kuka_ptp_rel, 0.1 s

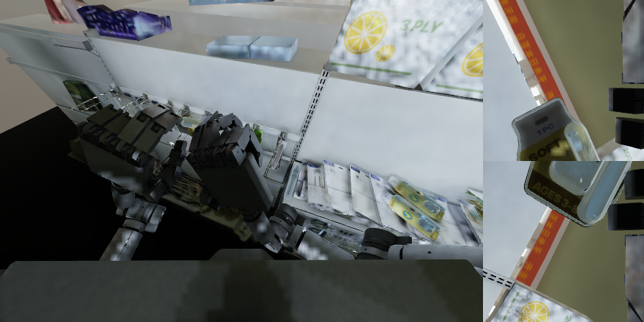R joints -74 110 39 -60 0 -65 -76, 340 26 407, 97 -25 -8, -1 27 -96, 39, tips -105 -35 153, -131 -98 138, -99 -108 138, -51 -80 42, -34 -101 42. L joints -88 -93 -81 91 -151 -86 -9, 347 167 418, 91 -39 -10, 19 20 96, 57, tips -108 50 146, -128 110 145, -104 127 148, -47 84 40, -28 103 41. Torso joints 144. Base. Camera 36 -1 687, 64 0 -77, 0 -100 0

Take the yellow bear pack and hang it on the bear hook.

R: GRIP(29.5)
L: PTP_REL {A1 -0.35, A2 -0.76, A3 1.47, A4 -1.86, A5 -0.26, A6 -0.70, A7 5.14}
L: GRIP(55.7)
